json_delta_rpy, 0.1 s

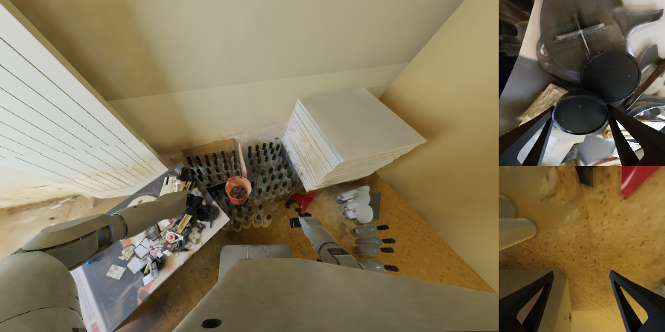R 323 -319 -153, 0 1 -100, 0 -100 -1, 89. L 400 396 42, 0 1 -100, -97 24 0, 77. Base. Camera 162 62 1002, 51 -1 -86, -1 -100 1

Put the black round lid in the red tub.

{"left": {"position": {"x": -1.0, "y": -3.1, "z": 2.5}, "rotation": {"roll": 0.2, "pitch": -0.2, "yaw": 0.2}, "grip": 0.41}}
